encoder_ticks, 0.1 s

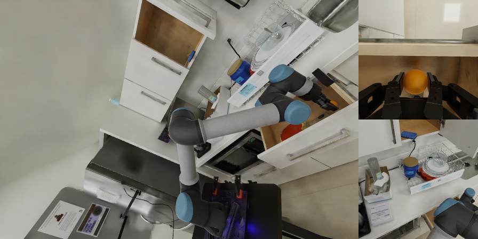R joints -232 -34 80 -136 -90 22, 553 -489 -104, 1 0 -100, -96 -27 -1, 38. Camera -5 -777 551, 49 86 -16, 30 -34 -89
-593,1664,2958,497,1026,2299,38

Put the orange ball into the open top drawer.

-594,1681,2954,486,1025,2299,38
